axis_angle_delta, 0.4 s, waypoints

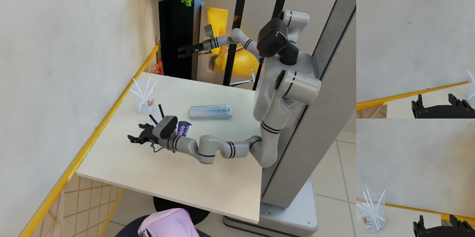R 510 -326 199, 92 26 -30, 27 -96 -1, 64. L 510 318 213, 92 -27 -28, -28 -96 1, 64. Camera 166 910 963, 20 -67 -71, -96 -28 0

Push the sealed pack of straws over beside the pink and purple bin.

left position: -4.9 -0.6 -0.7; rotation: -0.01 0.82 -0.57 8.5; gripper: 5.7
